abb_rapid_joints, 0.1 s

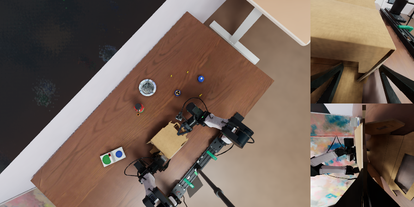R joints 3 94 26 8 -72 30, 241 -83 92, 12 95 -28, -3 -28 -96, 3. L joints -6 107 35 -21 60 83, 208 86 22, -11 -86 -51, -99 4 15, 77. Camera 358 -5 1345, 10 -9 -99, -75 -66 -1
T_ROB_R: MoveAbsJ [2.9,94.3,25.6,8.2,-72.1,30.3], vmax, fine, tool0;
T_ROB_R: g_MoveTo 3.1;
T_ROB_L: MoveAbsJ [-6.5,106.8,35.1,-20.7,59.7,83.0], vmax, fine, tool0;
T_ROB_L: g_MoveTo 76.6;

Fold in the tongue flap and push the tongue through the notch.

T_ROB_R: MoveAbsJ [3.2,93.7,25.6,7.7,-72.1,29.8], vmax, fine, tool0;
T_ROB_R: g_MoveTo 0.0;
T_ROB_L: MoveAbsJ [-6.5,98.1,28.5,-14.8,57.4,81.4], vmax, fine, tool0;
T_ROB_L: g_MoveTo 75.1;
